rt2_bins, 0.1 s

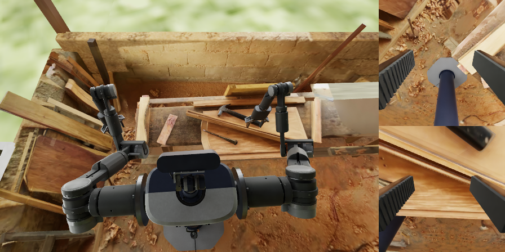R 445 -410 106, -7 3 -100, 0 -100 -3, 73. L 444 413 166, -8 2 -100, 66 -75 -6, 75. Camera -110 -4 1253, 45 -1 -89, -6 -100 -2

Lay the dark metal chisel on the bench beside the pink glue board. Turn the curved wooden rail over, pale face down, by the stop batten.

0 127 135 128 128 126 139 59 135 123 125 128 125 118 0
